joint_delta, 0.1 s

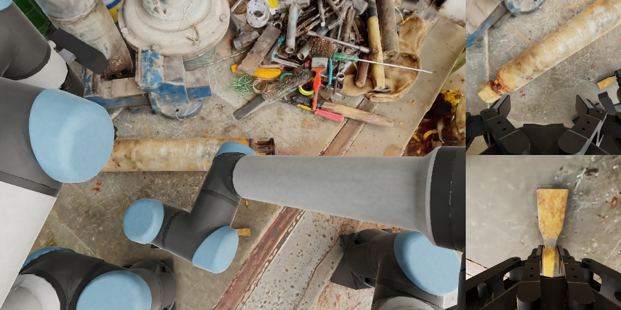R joints -120 -71 115 -115 -97 -21, 124 122 33, -4 -34 -94, 99 -12 0, 17. L joints -203 -116 116 -89 -89 17, 332 313 306, -1 2 -100, -65 -76 -1, 85. Camera 63 68 767, 35 -4 -94, -13 -99 -1

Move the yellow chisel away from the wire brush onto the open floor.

R499504502493500501483
